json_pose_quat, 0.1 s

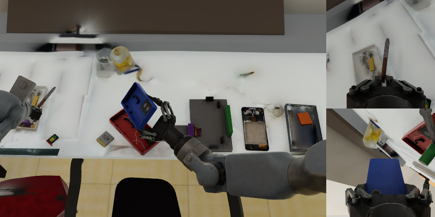R 650 89 143, 71 70 -1, -57 57 -59, 84. L 695 432 55, 54 11 -83, -33 -89 -33, 10. Camera 113 15 965, 54 0 -84, 1 -100 0
{"right": {"position": [0.650, 0.089, 0.143], "rotation": [0.700, -0.463, 0.542, 0.052], "gripper": 0.084}, "left": {"position": [0.695, 0.432, 0.055], "rotation": [0.116, -0.934, 0.209, -0.265], "gripper": 0.010}}

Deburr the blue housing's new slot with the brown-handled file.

{"right": {"position": [0.637, 0.084, 0.138], "rotation": [0.697, -0.484, 0.527, 0.056], "gripper": 0.042}, "left": {"position": [0.703, 0.496, 0.045], "rotation": [0.247, -0.935, 0.132, -0.217], "gripper": 0.000}}
